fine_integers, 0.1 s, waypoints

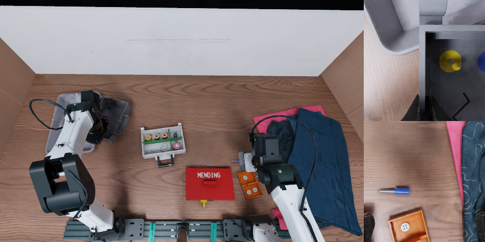R 252 -273 160, 47 -21 -85, 1 -97 25, 87. L 344 357 116, 4 23 -97, 96 -27 -3, 7. Camera 41 18 876, 45 -1 -89, 0 -100 1
25191,-27345,16036,28104,1064,7052,8749,34355,35749,11585,-23656,-17863,-2579,737

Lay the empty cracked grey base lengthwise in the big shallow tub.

25142,-27356,16111,28118,1040,7083,8804,35988,39180,13684,-23041,-18893,-3595,0
